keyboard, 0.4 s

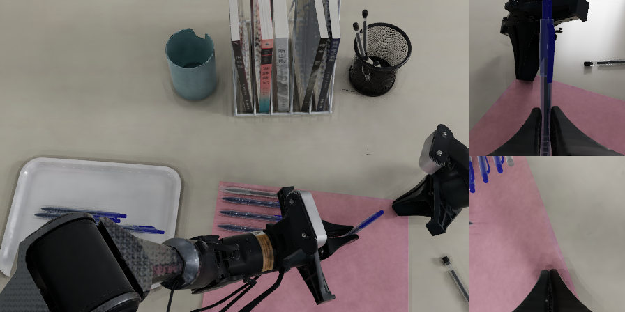R 239 839 283, -69 72 -4, 41 44 80, 0. L 141 797 225, 88 39 27, 29 0 -96, 7. Camera 853, -2 92 40, 100 2 0

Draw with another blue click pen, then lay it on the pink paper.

L> a4 s48 e5 x7
